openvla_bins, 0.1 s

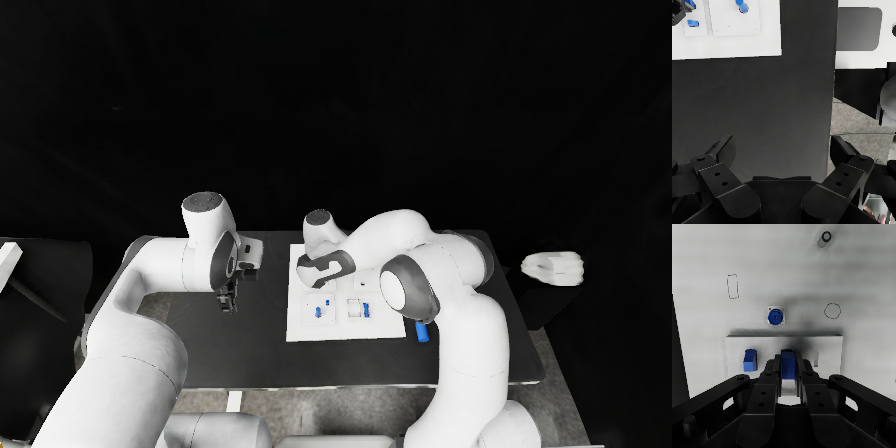R -55 193 1215, -1 65 76, 100 -2 4, 11. L -251 175 878, -3 66 75, 1 75 -66, 85. Camera 1093, 2 -65 -76

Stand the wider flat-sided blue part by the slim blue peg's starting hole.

128 126 125 128 128 128 1 128 128 128 128 128 128 255
